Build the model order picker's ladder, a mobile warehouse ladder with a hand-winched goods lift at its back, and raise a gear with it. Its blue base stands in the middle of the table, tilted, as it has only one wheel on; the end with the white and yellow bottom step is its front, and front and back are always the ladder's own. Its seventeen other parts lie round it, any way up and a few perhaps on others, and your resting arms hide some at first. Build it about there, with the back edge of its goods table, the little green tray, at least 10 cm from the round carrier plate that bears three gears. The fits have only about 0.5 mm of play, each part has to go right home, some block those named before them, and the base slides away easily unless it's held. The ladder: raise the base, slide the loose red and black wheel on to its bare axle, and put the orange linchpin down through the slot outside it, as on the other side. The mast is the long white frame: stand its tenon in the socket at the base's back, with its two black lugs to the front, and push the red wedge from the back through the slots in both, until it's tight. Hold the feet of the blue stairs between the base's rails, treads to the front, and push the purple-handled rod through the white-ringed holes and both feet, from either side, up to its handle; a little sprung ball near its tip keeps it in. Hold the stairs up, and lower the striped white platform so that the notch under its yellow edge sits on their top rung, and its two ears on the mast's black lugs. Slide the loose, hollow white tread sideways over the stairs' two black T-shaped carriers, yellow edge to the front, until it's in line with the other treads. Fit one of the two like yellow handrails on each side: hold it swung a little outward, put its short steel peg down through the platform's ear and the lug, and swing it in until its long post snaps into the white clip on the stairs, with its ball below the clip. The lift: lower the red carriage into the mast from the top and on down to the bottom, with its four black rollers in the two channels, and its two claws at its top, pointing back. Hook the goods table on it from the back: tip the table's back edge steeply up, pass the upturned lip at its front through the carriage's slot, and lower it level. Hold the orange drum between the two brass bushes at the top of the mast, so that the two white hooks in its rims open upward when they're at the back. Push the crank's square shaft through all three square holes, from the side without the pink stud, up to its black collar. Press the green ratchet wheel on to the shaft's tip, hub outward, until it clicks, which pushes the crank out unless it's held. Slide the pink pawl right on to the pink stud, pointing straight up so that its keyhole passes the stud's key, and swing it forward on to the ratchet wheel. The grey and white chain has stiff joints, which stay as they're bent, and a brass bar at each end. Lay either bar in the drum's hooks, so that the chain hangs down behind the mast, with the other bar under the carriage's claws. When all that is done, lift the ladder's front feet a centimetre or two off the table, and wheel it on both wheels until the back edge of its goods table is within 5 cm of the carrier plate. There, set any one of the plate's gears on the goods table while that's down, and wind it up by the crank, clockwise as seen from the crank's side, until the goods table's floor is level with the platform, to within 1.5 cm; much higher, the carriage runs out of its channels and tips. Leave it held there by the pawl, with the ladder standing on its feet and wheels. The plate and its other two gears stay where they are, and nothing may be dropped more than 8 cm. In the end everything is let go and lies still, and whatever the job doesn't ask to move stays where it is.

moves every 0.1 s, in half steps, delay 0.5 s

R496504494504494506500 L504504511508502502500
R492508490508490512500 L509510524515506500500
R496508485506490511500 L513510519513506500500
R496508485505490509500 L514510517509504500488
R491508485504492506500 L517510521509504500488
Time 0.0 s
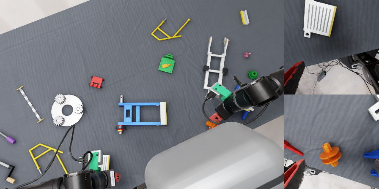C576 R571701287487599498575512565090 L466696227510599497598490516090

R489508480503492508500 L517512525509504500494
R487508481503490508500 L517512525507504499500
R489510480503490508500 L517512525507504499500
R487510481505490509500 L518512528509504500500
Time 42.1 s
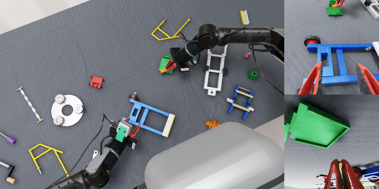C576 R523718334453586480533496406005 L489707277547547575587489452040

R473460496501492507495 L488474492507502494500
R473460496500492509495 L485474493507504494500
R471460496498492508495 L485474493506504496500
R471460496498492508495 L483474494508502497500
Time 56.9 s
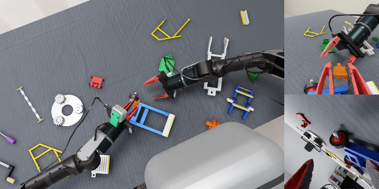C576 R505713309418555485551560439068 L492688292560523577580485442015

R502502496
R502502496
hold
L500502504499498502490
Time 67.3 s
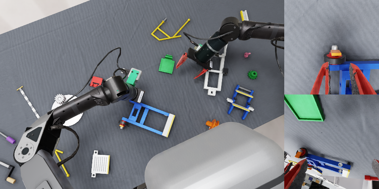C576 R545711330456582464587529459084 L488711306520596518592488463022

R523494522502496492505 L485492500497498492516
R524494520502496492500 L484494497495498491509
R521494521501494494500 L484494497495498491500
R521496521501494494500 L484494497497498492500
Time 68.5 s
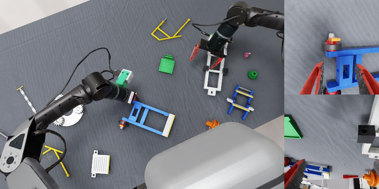C576 R561711339473588460594515468089 L485708302537593509587469463037

R521498521502494492500 L484498497494498493500
R520500518502494492500 L486498496494498493500
R520500518502496492500 L489498495495498491500
R521502516501494494500 L487498494494498489512
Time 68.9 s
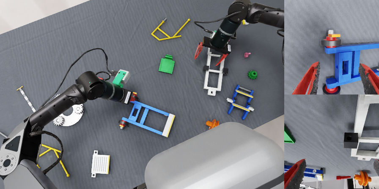C576 R566711342479589459596510472089 L483707301542591506586463464048

R521504516501494494500 L483498494492498488512
R522508514502494492500 L481500493492496488506
R523510513502494492500 L482500492491496487500
R522510510500494491500 L484502491491498487500
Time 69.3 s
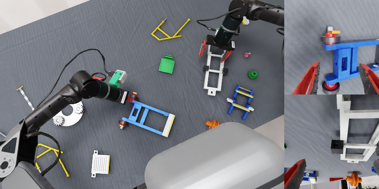C576 R571712345486590459597504475089 L482707300547588503583457465048

R515516505501496494500 L482504487490498484511
R509522500500496496500 L481504485487500481511
R509524495 L479506484485498480506
R503516497 L484504491490496489500
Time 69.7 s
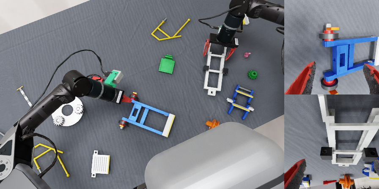C576 R576713348493591459598499480089 L479706299555584499579448467059

R501506498 L488506488491498487500
L487504485489500482500
L484508486487498481500
L490508489491498487500
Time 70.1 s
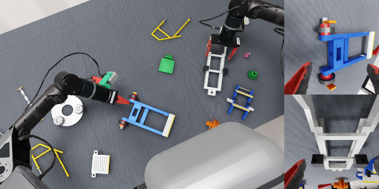C576 R580716348497591459598495482089 L477705297565576492571436470069

L494508489491498487500
L498506486490500484500
L497510488489500486500
L501510489491500487500
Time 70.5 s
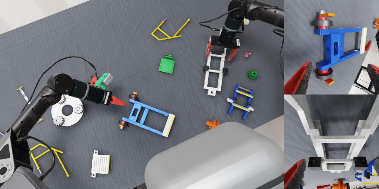C576 R580717348498591458598494482089 L474706295573567488563427474069

L502506492492500490500
L503506493494500493500
L507506494
L507506494497500497500
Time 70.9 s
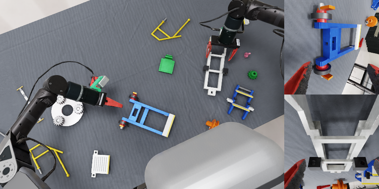C576 R580717348497591459598495482089 L472707292579560485556420479069

L507506494
L507506494497500497500
L507504494
L504504495497500497500
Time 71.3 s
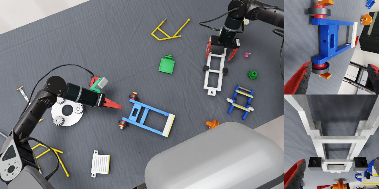C576 R580717348498591459598495482089 L473707291581555483552417481069

L504504495
L506504496497500497500
L506504496
L504504495497500497500
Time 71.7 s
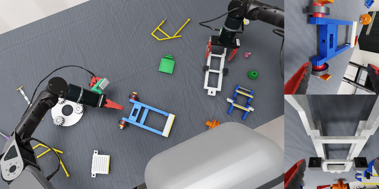C576 R580717348497591459598495482089 L474708291582554482551416482069

L504504495
L504506495
L504506495497500497500
L506504496
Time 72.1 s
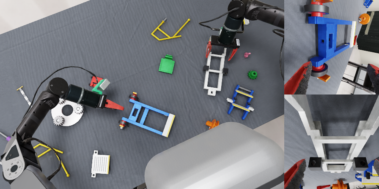C576 R580717348497591459598495482089 L475709290583552481550415483069

L504504495
L503502497
hold
hold
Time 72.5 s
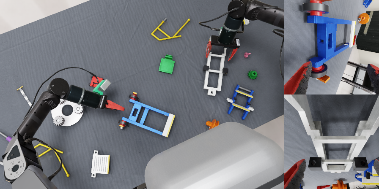C576 R580717348497591459598495482089 L475709290584551481548414483069

hold
R499510497
R498518495
R501522489
R501520489
R500518491
R500516491
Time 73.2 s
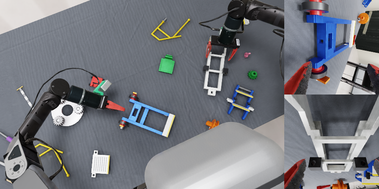C576 R580717348497591459598495482089 L476710290584550481548414484069

R500516491
R501512494
R499510493
R499510493
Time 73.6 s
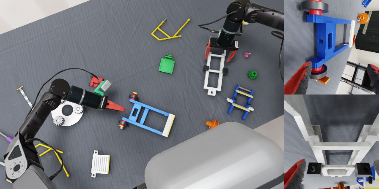C576 R580720347497591459598495482089 L476710289584550481548414484069

R500512491
R500512491
R501510494
R501508494
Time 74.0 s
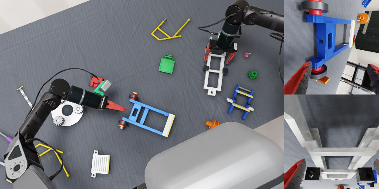C576 R579722346497591459598495482089 L476710289584550481548414484069

R501508494
R501508494
R499508493
R499508493
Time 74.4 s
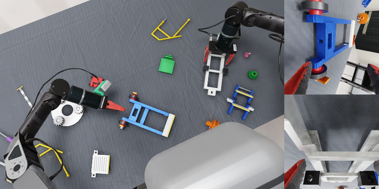C576 R579724345497591459598495482089 L476710289584550481548414484069

R499508493
R499508493
R499508493
R500508491
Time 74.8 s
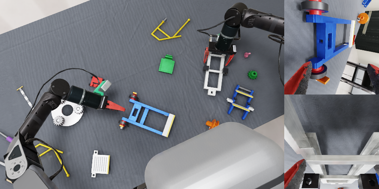C576 R580725345497591459598495482089 L476710289584550481548414484069

R499508493
R501508494
R500504496498500499460
R502502496498500499460
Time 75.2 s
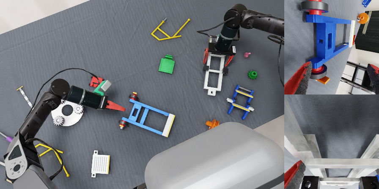C576 R579726344497591459598495482089 L476710289584550481548414484069

R500502496498500499460
R499502497500500500460
R499502497500500500460
R501502498500500500460
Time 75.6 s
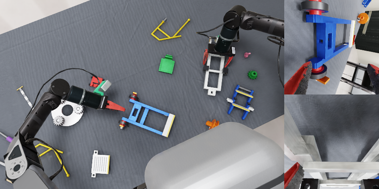C576 R579727344497591459598495483075 L476710289584550481548414484069

hold
hold
hold
hold
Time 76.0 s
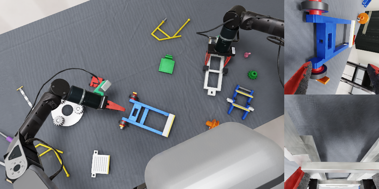C576 R579727344498591459598495483072 L476710289584550481548414484069

R492496498502498501490
R466480502505490502490
R430456508515476507490
R392426510523464513490
R363394510529456518490
R353370505537450519490
R351356493544444518490
R354346477548442520490
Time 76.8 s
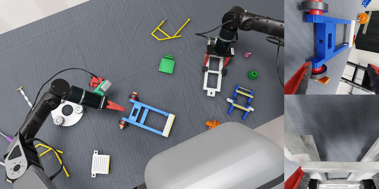C576 R576726343500592462599495489072 L476710289584550481548414484069

R364340462550442521490
R380342449553442520490
R399352443553444518490
R417366436549450518490
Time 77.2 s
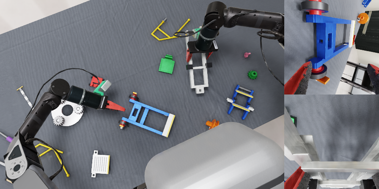C576 R548706343497599484598506521072 L476710289584550481548414484069

R437384436545456516490
R455404444540462514490
R470426460531472510490
R483450479521484507490
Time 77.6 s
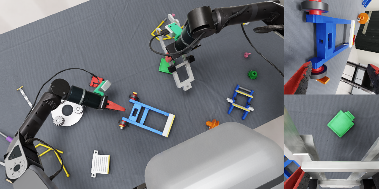C576 R524679333484598514581505559072 L476710289584550481548414484069

R492470498512494503490
R496480509508500502490
R497482512505502502490
R497482512505502502490
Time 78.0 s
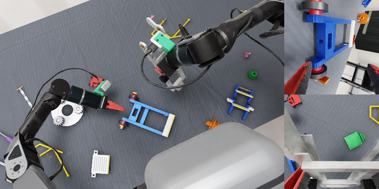C576 R515663319469591529562496578072 L476710289584550481548414484069

R499482513505500502490
R499482513506500501490
R498486510
R498492505
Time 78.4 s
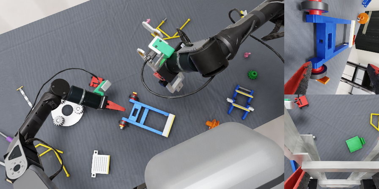C576 R514661318468590531560494579072 L476710289584550481548414484069

R498496504
hold
R497502501502500501490
R491512500503498503490
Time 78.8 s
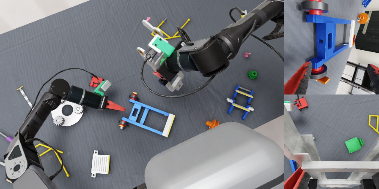C576 R514659319468589533561493579072 L476710289584550481548414484069

R484528497505492504490
R477546487504488506490
R470558480506486507490
R464564473507484510490
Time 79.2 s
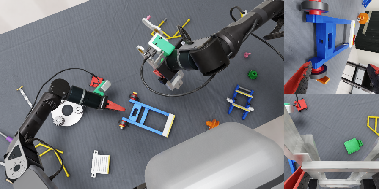C576 R514659319467588534561493579072 L476710289584550481548414484069

R459568464507480514490
R459570455506480516490
R458568448505480518490
R458562437504480520490
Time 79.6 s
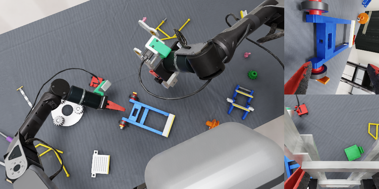C576 R509664320460584537557491582072 L476710289584550481548414484069

R460552429503482523490
R464544424502484525490
R469534424502486525490
R475526425500488524490
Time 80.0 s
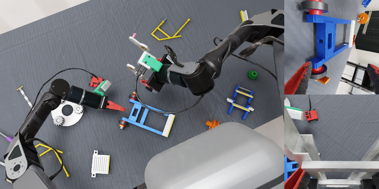C576 R500676314447576537548491587072 L476710289584550481548414484069

R480518429500490524490
R484510438499492522490
R488506444497492516490
R492500455498494514490
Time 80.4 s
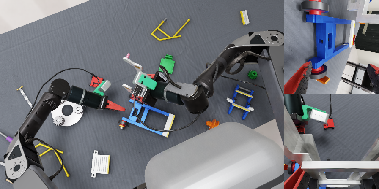C576 R493684303431564535541494591072 L476710289584550481548414484069

R495498467498496510490
R497498477498496505490
R496496485
R498496486
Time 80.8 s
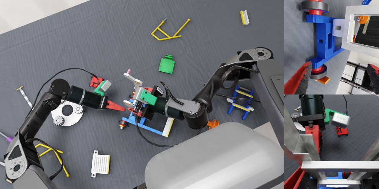C576 R490687294422553533538498592072 L476710289584550481548414484069

R498496486
R498496486
R499498488
R499498493
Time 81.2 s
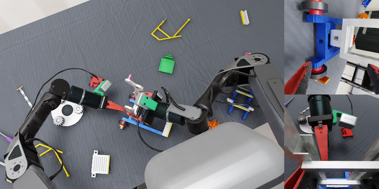C576 R489687292420551533538500593072 L476710289584550481548414484069

hold
hold
hold
hold
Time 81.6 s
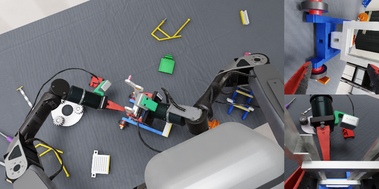C576 R489687290419550532537500593072 L476710289584550481548414484069

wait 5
R499500502
R500500504
R500504504
R502506505
R501508507
R502512505
R502512505
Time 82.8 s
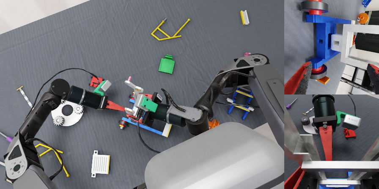C576 R489686290419550531536501593072 L476710289584550481548414484069

R502512505
R502512505
R504512506
R502512505
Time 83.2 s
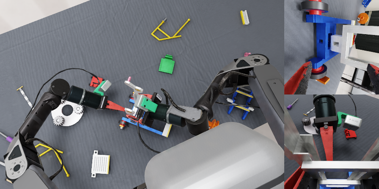C576 R489687290419549531536501593072 L476710289584550481548414484069

R502510505
R503508503
R503506503
R503506503
